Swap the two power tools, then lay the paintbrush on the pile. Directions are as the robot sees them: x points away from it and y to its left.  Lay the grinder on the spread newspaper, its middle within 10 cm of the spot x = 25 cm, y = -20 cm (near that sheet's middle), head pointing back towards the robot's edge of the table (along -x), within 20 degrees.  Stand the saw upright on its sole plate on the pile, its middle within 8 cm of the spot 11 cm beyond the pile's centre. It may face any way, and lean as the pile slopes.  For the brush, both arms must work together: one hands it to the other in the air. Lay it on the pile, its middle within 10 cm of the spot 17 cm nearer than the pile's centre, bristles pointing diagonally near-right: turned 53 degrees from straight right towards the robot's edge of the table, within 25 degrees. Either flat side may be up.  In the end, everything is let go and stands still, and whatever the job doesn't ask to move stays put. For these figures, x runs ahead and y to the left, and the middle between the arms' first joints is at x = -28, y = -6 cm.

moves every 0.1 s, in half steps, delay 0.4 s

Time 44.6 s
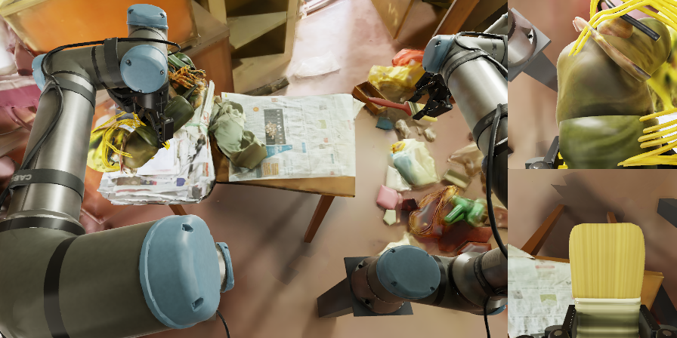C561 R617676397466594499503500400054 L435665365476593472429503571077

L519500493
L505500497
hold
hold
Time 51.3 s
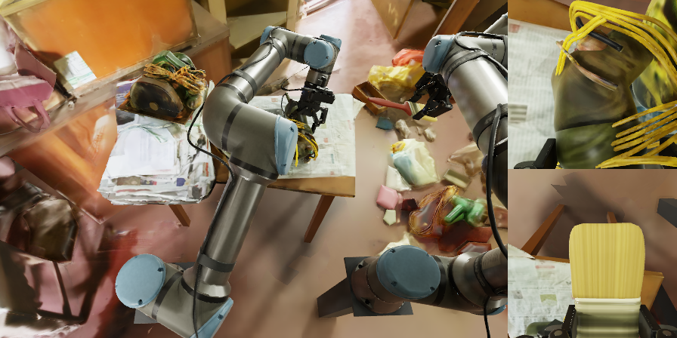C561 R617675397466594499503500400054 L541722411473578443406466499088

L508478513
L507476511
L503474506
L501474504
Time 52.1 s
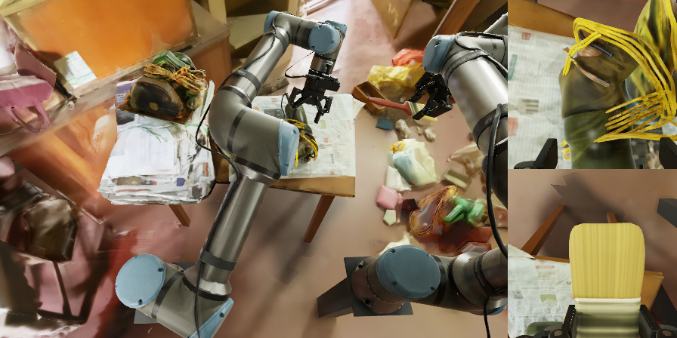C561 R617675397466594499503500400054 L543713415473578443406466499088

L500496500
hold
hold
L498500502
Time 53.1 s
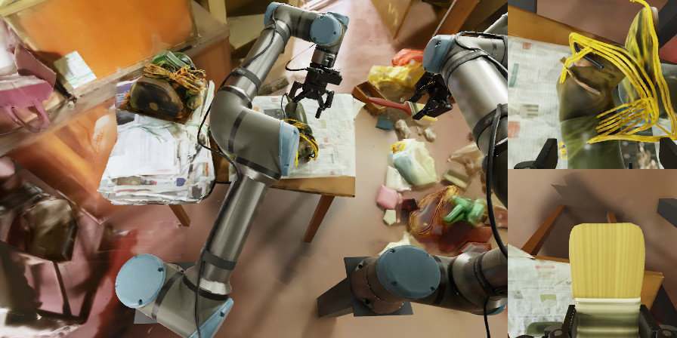C561 R617675397466594499503500400054 L543707416473578443405468501088

L452430510504526474500
L445426507504530472500
L441422502506534471500
L434420497506536469500
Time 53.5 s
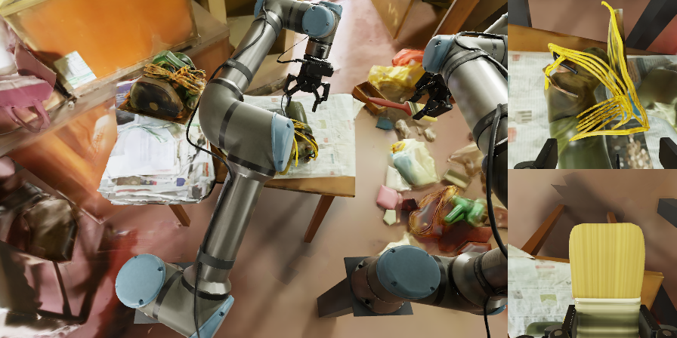C561 R617675397466594499503500400054 L537698418477582447403480511088

L431418488508538469500
L426420482510540469500
L425424474512544469500
L423428469512546471500
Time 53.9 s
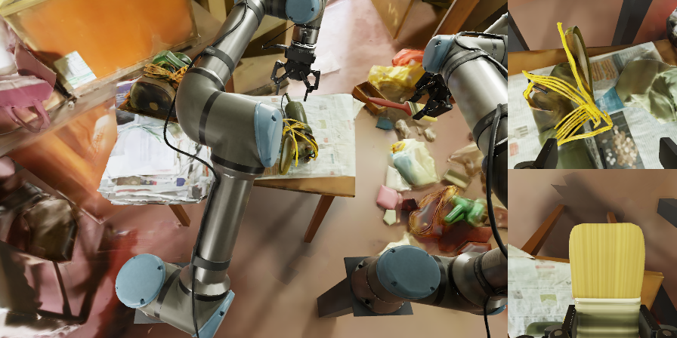C561 R617675397466594499503500400054 L527684418482587454405497531088

L423434461514546474500
L423440455514546474500
L424448449515546476500
L429456446515546478500
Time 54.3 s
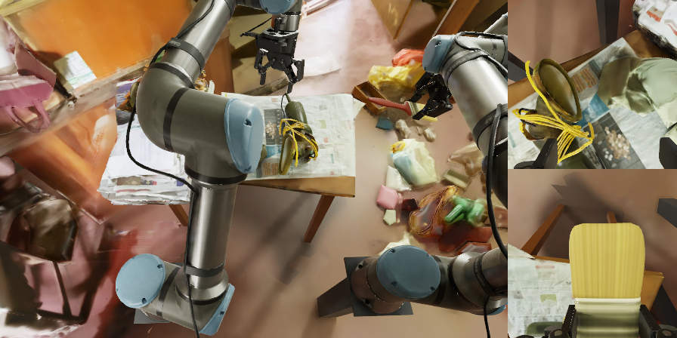C561 R617675397466594499503500400054 L513671414488592464418512556088

L431464442517546482500
L436470439516546484500
L442478439518544486500
L446484440518542488500
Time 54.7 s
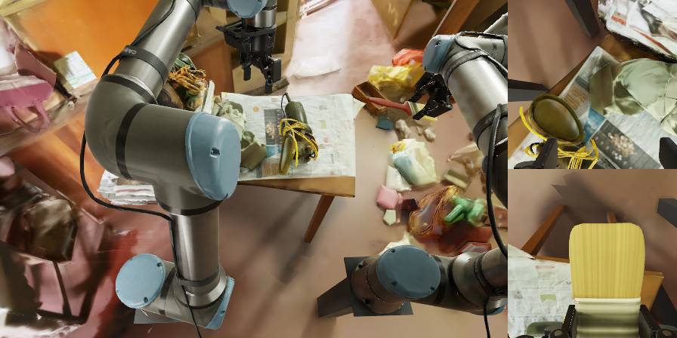C561 R617675397466594499503500400054 L501662406493596473437517576088

L451490443516538490500
L457494446513536494500
L462500450513532496500
L468502455513528496500
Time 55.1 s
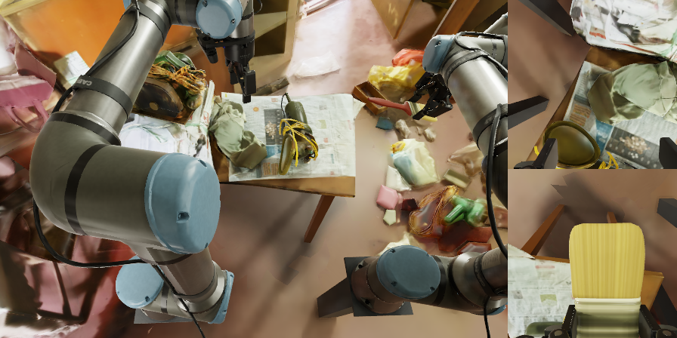C561 R617675397466594499503500400054 L490657395497599485463513592088

L473504462510524497500
L480504471508520497500
L485504480506514499500
L489502488504508499500
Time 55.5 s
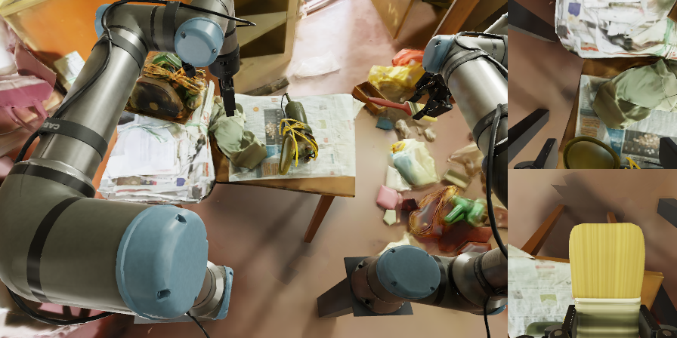C561 R617675397466594499503500400054 L482656385499600494485506599088

L495500495
hold
hold
hold
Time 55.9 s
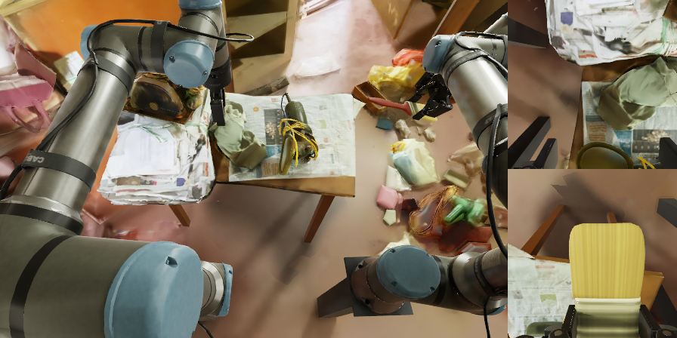C561 R617675397466594499503500400054 L479657380500600500497500600088

hold
R492500503
R468502512
R434502523500500498490
R399504532499498496490
R368502536
R340504536499498494490
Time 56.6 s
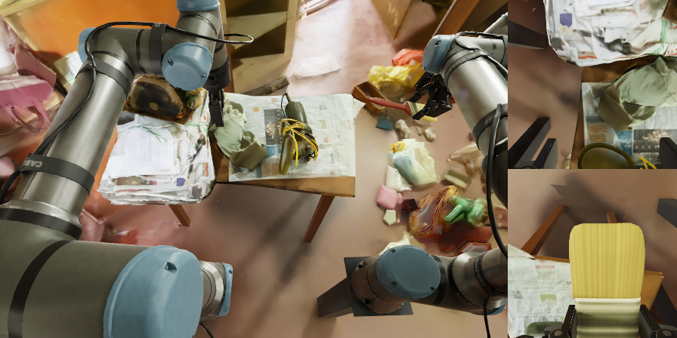C561 R615676397467594499503500400054 L478657380500600500497500600088

R315504527
R294502514501500494490
R280500498
R275500479502500498490
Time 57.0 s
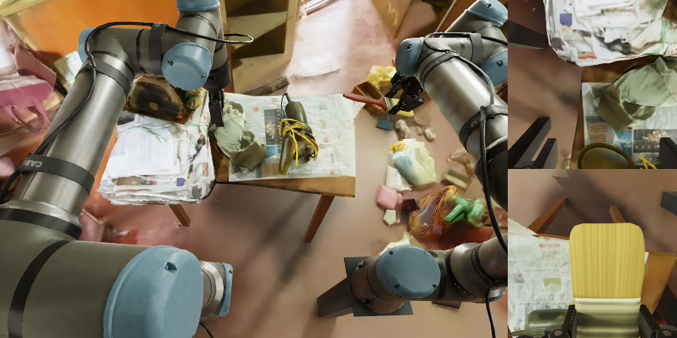C561 R597676403469595498504499400054 L478657380500600500497500600088

R275498461504500503490
R284496442
R298494428501502504490
R319494421499502506490
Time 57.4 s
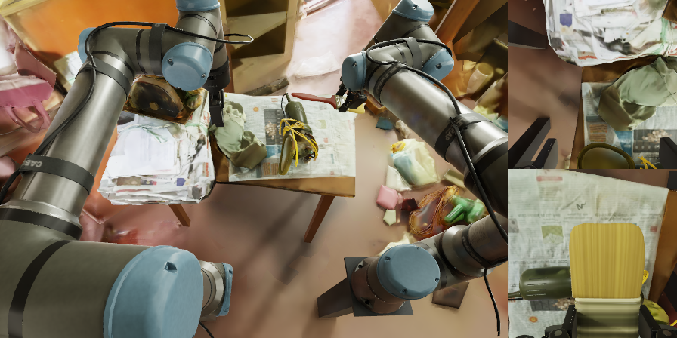C561 R554677404471596498504499400054 L478657380500600500497500600088

R344494418499500506490
R375494426499500506490
R407496439
R445498462
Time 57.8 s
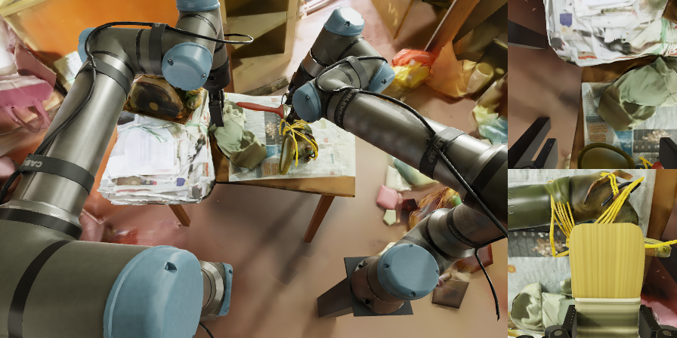C561 R520676394470595499503500400054 L478657380500600500497500600088

R476498483
R495498495
hold
hold
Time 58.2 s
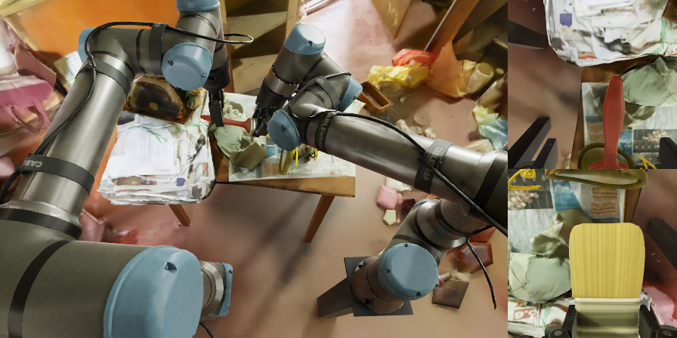C561 R497676381467594499503500400054 L478657380500600500497500600088

hold
L500510500500500500460
L500518500500502500460
L500524500500502500460
L500520500500502500474
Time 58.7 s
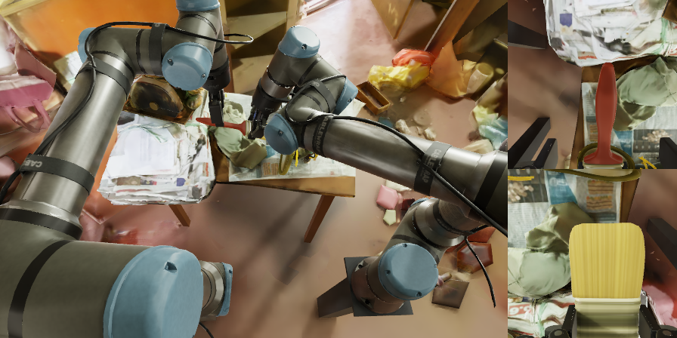C561 R497676381467594499503500400054 L478657380500600500497500600088

L500518500500502500489
L500516500
L500516500
L500514502
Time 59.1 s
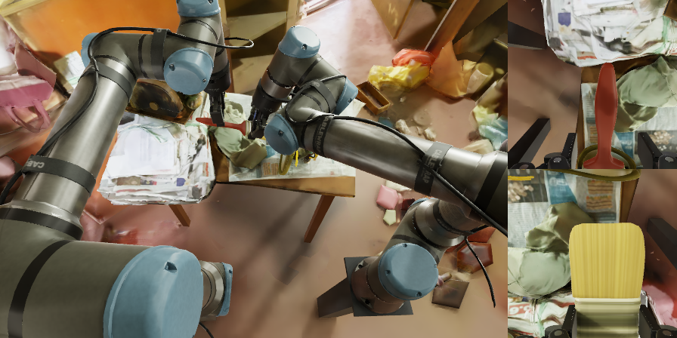C561 R497676381467594499503500400054 L478660380500600500498500600046

L500514502
L500512502
L500510500
L500508500
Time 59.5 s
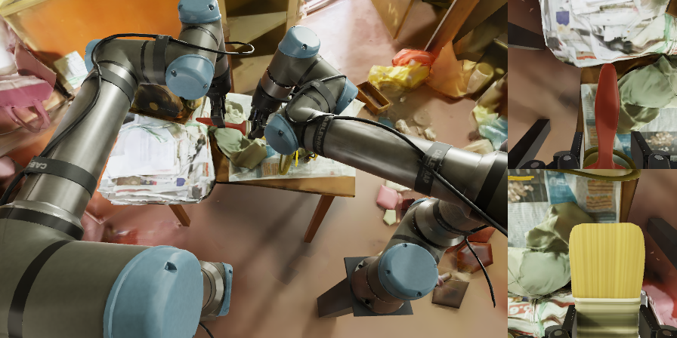C561 R497676381467594499503500400054 L478663380500600500499500600045

L500510500
L500510500
L500508500
L500506500
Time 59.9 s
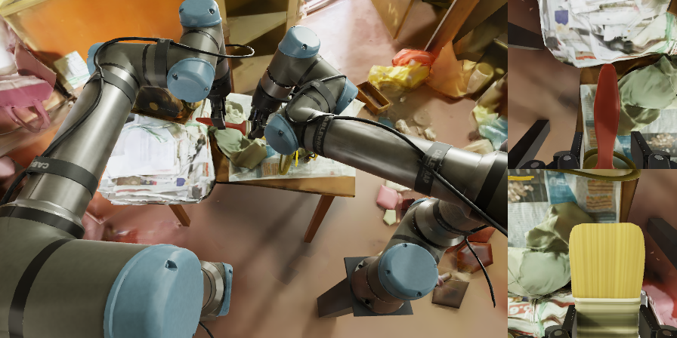C561 R497676381467594499503500400054 L478665380500600500499500600045

L500506500
L500508500
L500508500
L500508500
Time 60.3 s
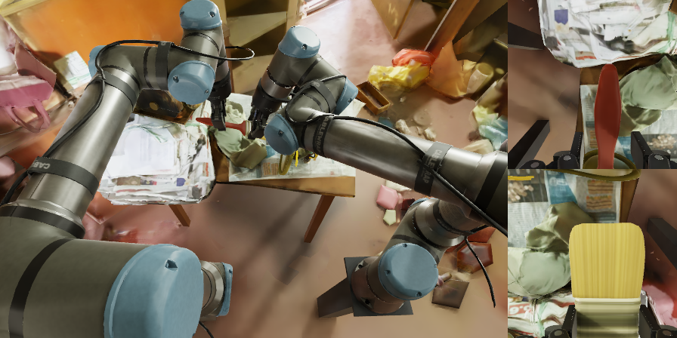C561 R497676381467594499503500400054 L478666380500600500499500600045

L500506500
L500506500
L500506502
L500508502
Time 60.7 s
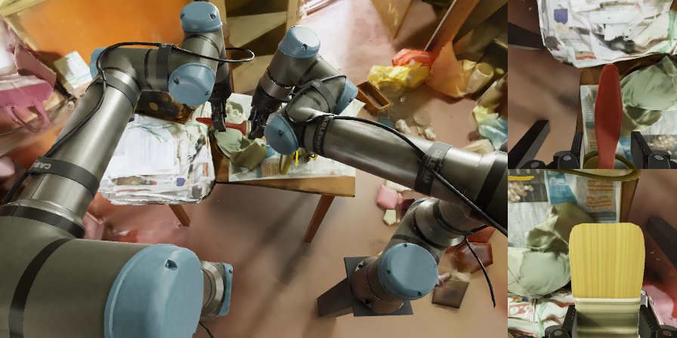C561 R497676381467594499503500400054 L478667380500600500499500600045

L500508500
L500506500
L500502500500502500460
L502500500500502500460
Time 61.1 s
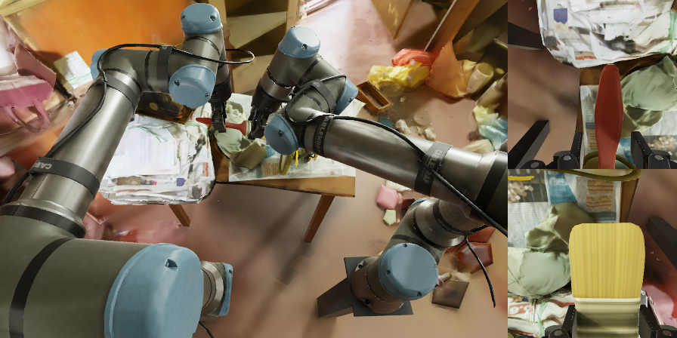C561 R497676381467594499503500400054 L478668380500600500499500600045

L500500500500500500460
L500500500500500500472
L500500500500500500483
L500500500500500500483
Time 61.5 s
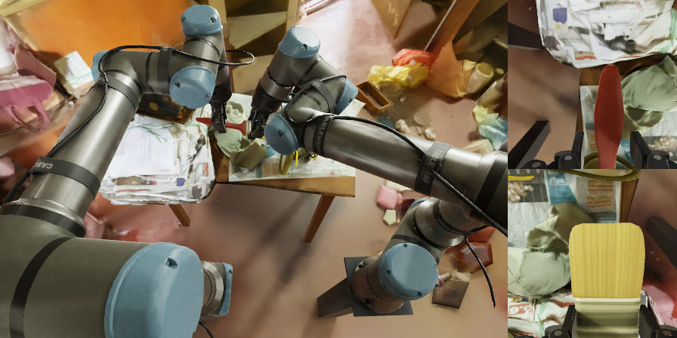C561 R497676381467594499503500400054 L478669380500600500500500600029

L500500500500500500483
hold
hold
hold
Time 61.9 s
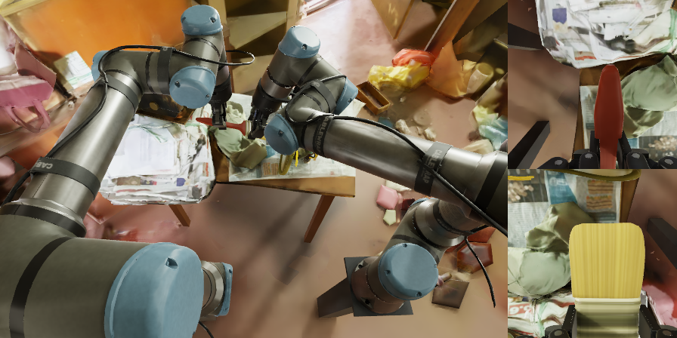C561 R497676381467594499503500400054 L478669380500600500500500600018

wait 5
R500500500500500502534
R500500500500500502534
R500500500500500502534
R500500500500500500525
R502500500500500500513
hold
hold
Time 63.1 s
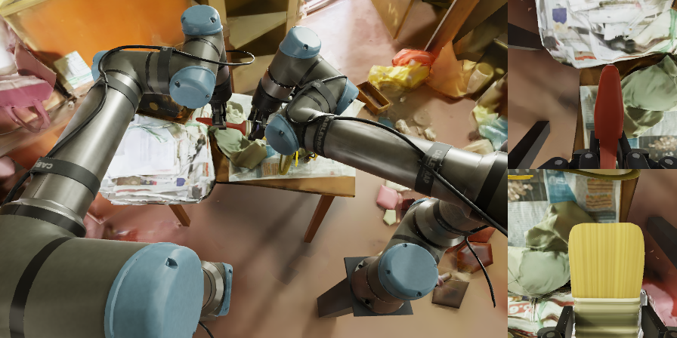C561 R497676380466594499503500400074 L478669380500600500500500600018

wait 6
R504488501
R508478501
R506478501
R500490500
R498498502
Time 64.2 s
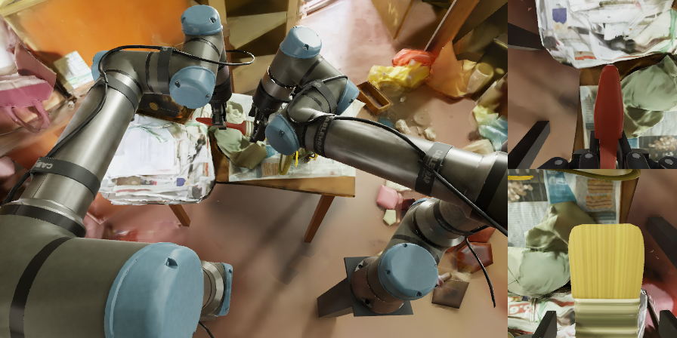C561 R497675380466594499503500400087 L478669380500600500500500600018

hold
hold
hold
hold
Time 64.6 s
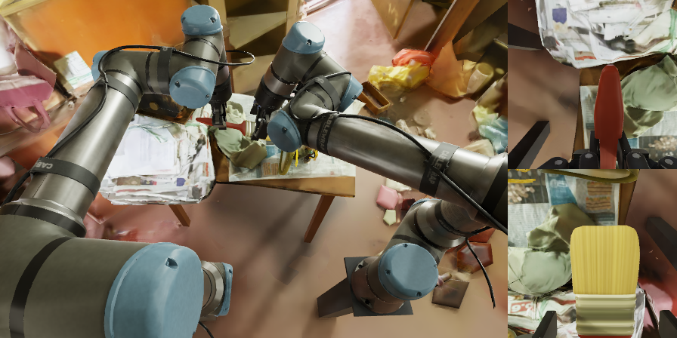C561 R498673381466594499503500400087 L478669380500600500500500600018

L498502502
L491504505500504500490
L483508510500508500490
L472514514498512500490
L461518519498514500490
L451522521498518498490
L442524522500522498490
L434528523499526496490
L428530522498528498490
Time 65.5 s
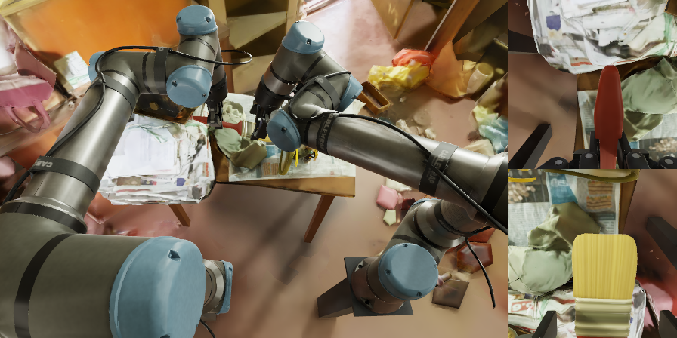C561 R498673381466594499503500400087 L474670382500600500506500600018

L420532521499530496490
L417534519501530496490
L411536518501532496490
L411536514501532496490
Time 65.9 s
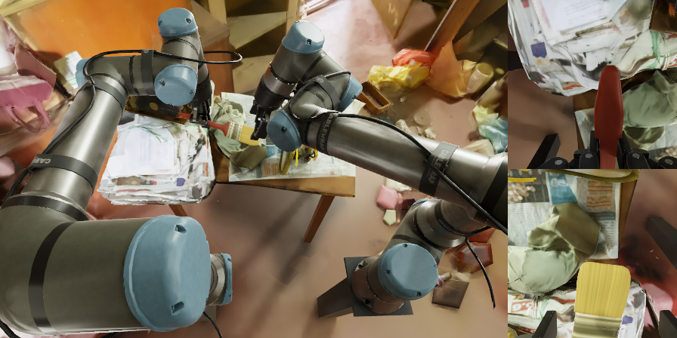C561 R498673381466594499503500400087 L462675386502600499521501598018

L408536510501534496490
L408536506503532494490
L407536501503532494490
L409534498503532494490
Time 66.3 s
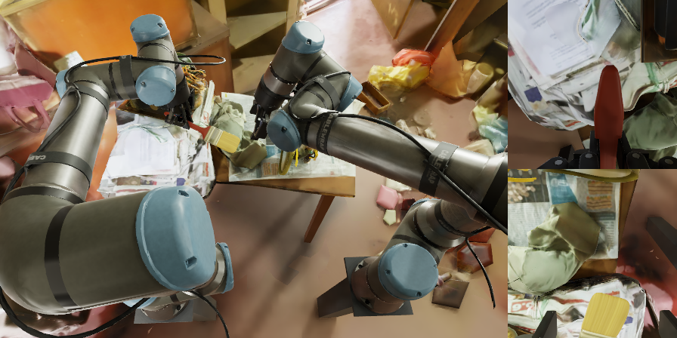C561 R498673381466594499503500400087 L446681390504600499540499592018

L412534492503532496490
L418532491503530496490
L423532487503528494490
L429528486503526494490
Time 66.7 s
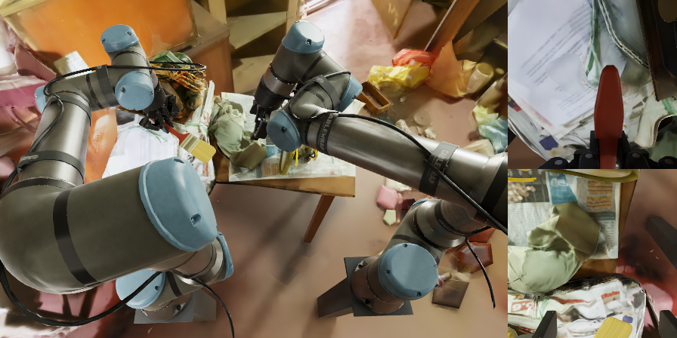C561 R498673381466594499503500400087 L429687390507600499558496581018

L435526485505524497490
L445522486504522499490
L453520488503518496490
L463516487503514496490
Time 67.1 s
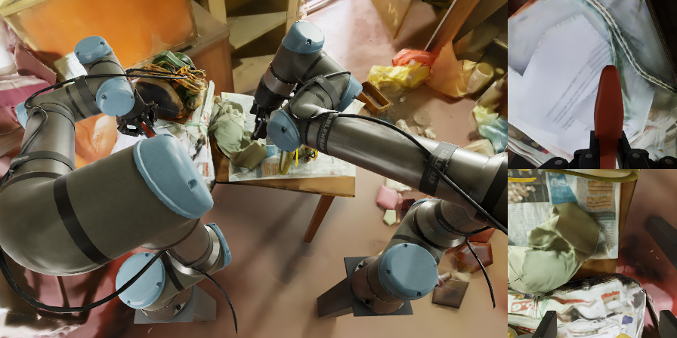C561 R498673381466594499503500400087 L415693388510599500572493569018

L473512490502510498490
L485508494500508500490
L492504499
hold
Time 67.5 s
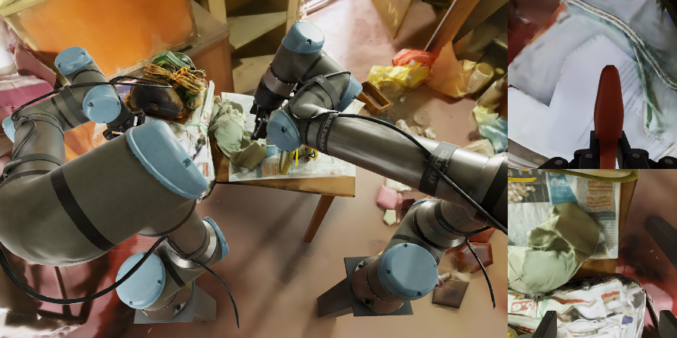C561 R498673381466594499503500400087 L406696386512599501579491561018

hold
hold
hold
L500508500
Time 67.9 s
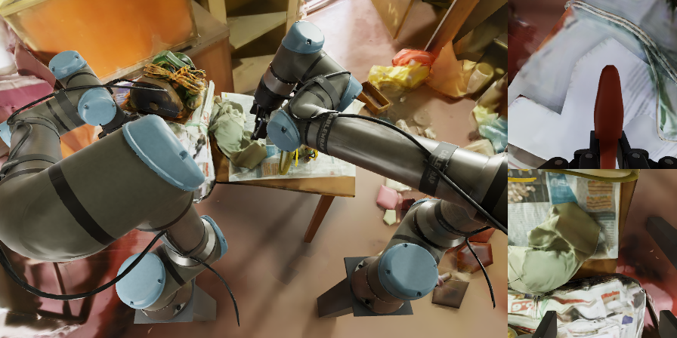C561 R498673381466594499503500400087 L404697385512599500581490557018

L500518500
L500526500
L502526498
L502524498
L502524498
L500522500
L500518500
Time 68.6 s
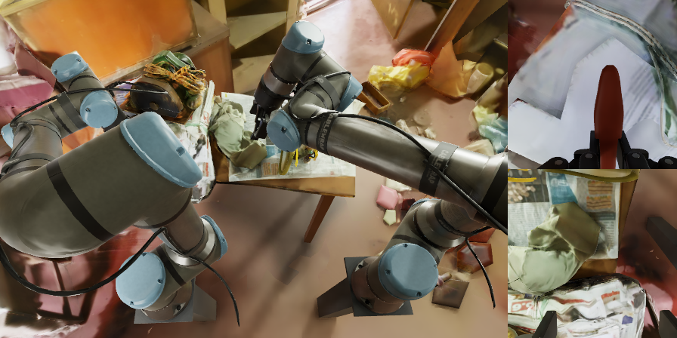C561 R498673381466594499503500400087 L403700385512599500581490557018

L500514500
L502510498
L502508498
L502506498
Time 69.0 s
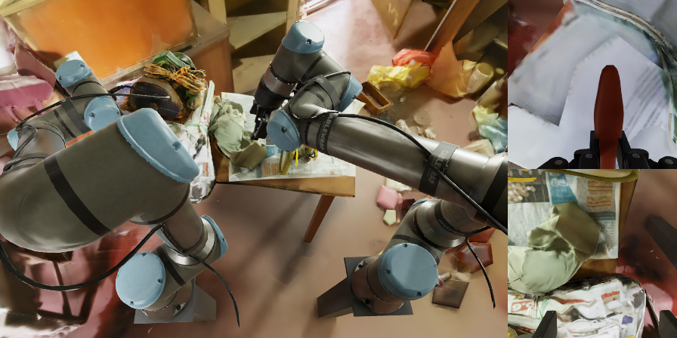C561 R498673381466594499503500400087 L403704385512599500581490557018

L500504500
hold
L500502500500500500533
L500502500502500500533
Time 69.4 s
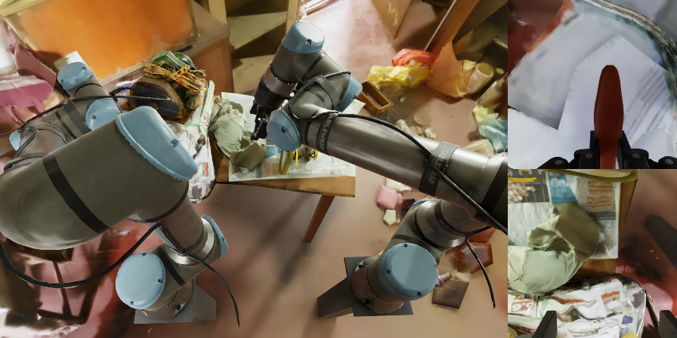C561 R498673381466594499503500400087 L404705385512599500581490557018

L500502500502500500533
L502500498500500500522
L502494498500500500511
L502488498
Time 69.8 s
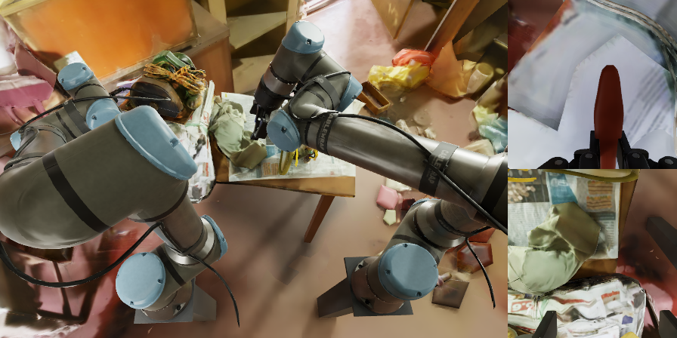C561 R498673381466594499503500400087 L403706385512599500581490557023

L502478500
L500470502
L500466502
L500468500
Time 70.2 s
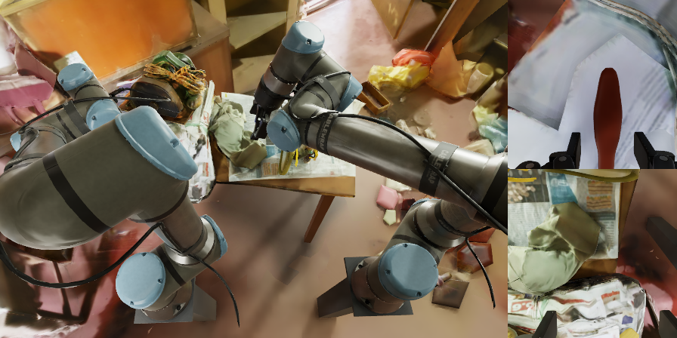C561 R498673381466594499503500400087 L404705385512599501581490557051

L502480500
L502490500
hold
hold
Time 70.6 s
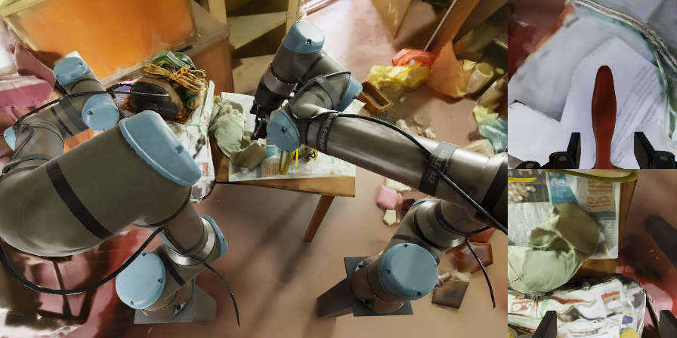C561 R498673381466594499503500400087 L403701385512599501581490557051

L495474495502500502500
L477412477505502509500
L463338446508506517500
L463296416511508524500
L481306406509508523500
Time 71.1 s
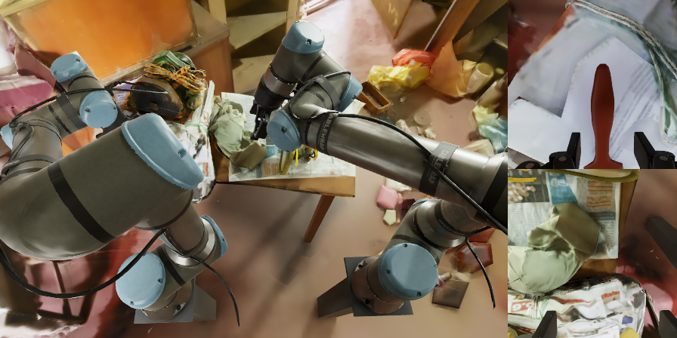C561 R498673381466594499503500400087 L403698385512599501581490557051

L494364425505506519500
L501436462503504508500
L499484490
hold
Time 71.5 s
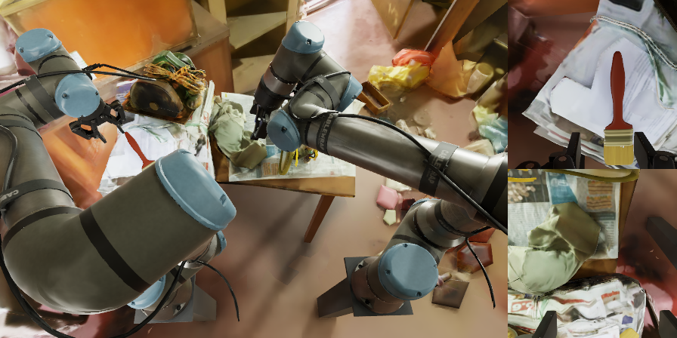C561 R498673381466594499503500400087 L398671375501600505584496554051

hold
hold
hold
hold
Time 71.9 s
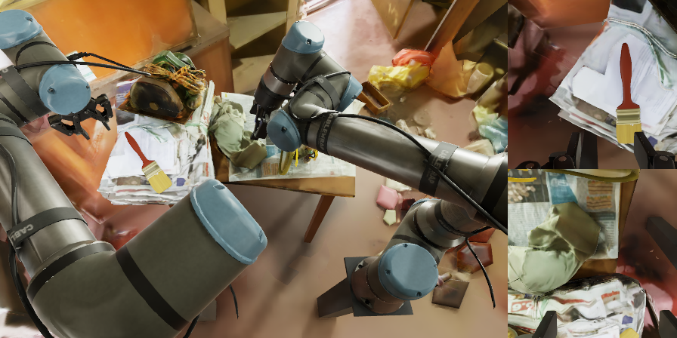C561 R498673381466594499503500400087 L398658368496600508585500552051

hold
hold
hold
hold
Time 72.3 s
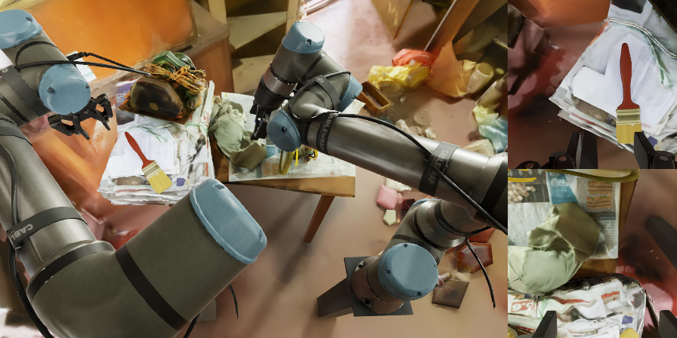C561 R498673381466594499503500400087 L398658368496600507585500552051

hold
hold
hold
hold
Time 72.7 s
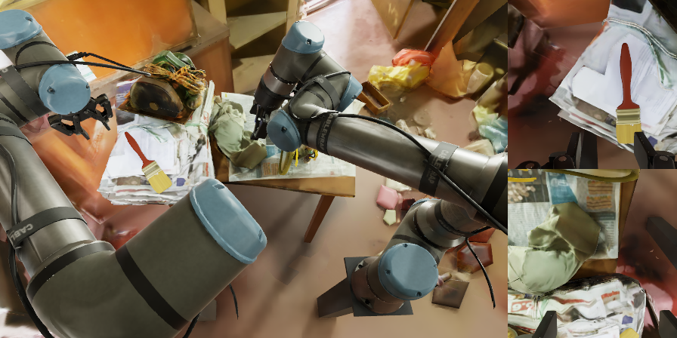C561 R498673381466594499503500400087 L398658368496600507585500552051

hold
hold
hold
hold
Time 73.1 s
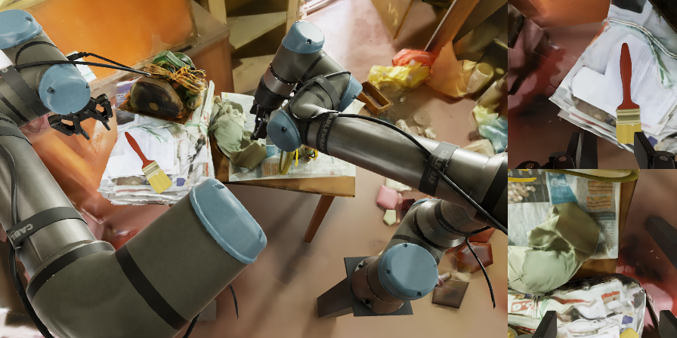C561 R498673381466594499503500400087 L398658368496600507585500552051

done
